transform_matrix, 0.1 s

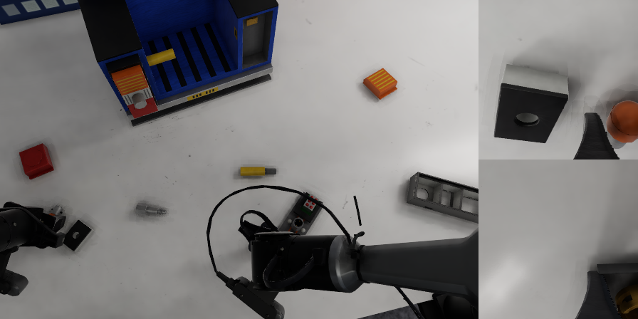R 168 -28 14, 16 -18 -97, 76 65 0, 44. L 317 360 22, 34 -20 -92, 54 84 1, 38. Camera 91 66 683, 36 -9 -93, -24 -97 0
right matrix: -0.632 0.757 0.163 0.168 0.735 0.653 -0.184 -0.028 -0.245 0.004 -0.969 0.014; gripper: 0.044
left matrix: -0.772 0.535 0.343 0.317 0.495 0.844 -0.204 0.360 -0.399 0.013 -0.917 0.022; gripper: 0.038

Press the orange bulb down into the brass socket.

right matrix: -0.632 0.757 0.163 0.168 0.735 0.653 -0.183 -0.028 -0.245 0.004 -0.969 0.014; gripper: 0.032
left matrix: -0.768 0.549 0.331 0.316 0.507 0.836 -0.210 0.358 -0.392 0.007 -0.920 0.018; gripper: 0.036
